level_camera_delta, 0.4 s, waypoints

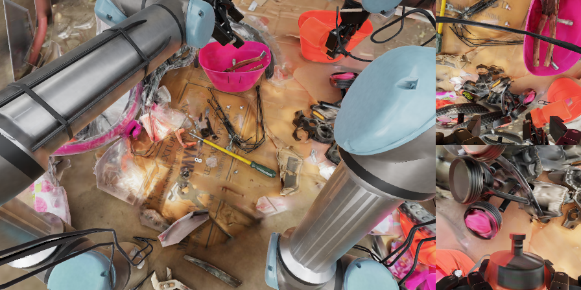R 371 567 581, 6 100 -1, -78 4 -62, 67. L 46 425 497, 71 71 -2, 3 0 100, 87. Camera 764, -3 92 39, 100 3 0

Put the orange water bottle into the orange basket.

R554474609499455488460 L500500500500500500501
